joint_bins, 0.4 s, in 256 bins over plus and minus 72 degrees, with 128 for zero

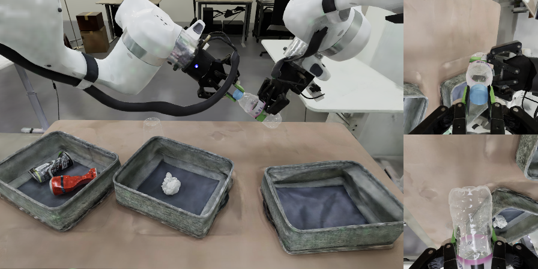R joints 27 1 -15 -116 31 117 85, 534 -189 186, -4 47 -88, -100 -10 0, 44. L joints -34 11 -4 -103 -58 138 -5, 526 -117 254, 8 -78 -62, 10 -61 78, 30. Camera -84 -24 553, 81 0 -59, 1 -100 1

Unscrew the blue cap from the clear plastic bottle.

128 128 128 128 128 128 128 12 127 126 130 126 127 127 95 0
